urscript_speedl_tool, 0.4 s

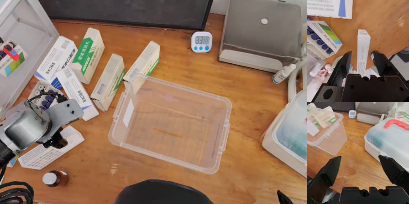R 306 533 -10, -19 59 78, 98 8 17, 82. L -243 610 121, 0 100 -1, 59 -1 -81, 49. Camera 722, 0 94 33, 100 0 0

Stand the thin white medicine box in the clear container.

speedl(in_tool([0.000, 0.000, 0.000, 0.00, 0.00, 0.00]), a=5) # right
rq_move(0) # right
speedl(in_tool([0.000, 0.000, 0.020, -0.01, -0.01, 0.02]), a=5) # left
rq_move(230) # left
